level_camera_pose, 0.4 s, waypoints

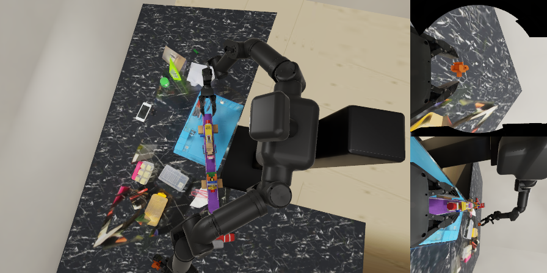R 14 1136 350, 6 11 -99, -100 0 -6, 47. L -251 1207 -474, -54 82 -18, -55 -19 81, 74. Camera 1259, 0 98 19, 100 0 0
R504784337506511401400500494047 L437802132446582482445481581074

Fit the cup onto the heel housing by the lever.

L434807131446582482445481581074
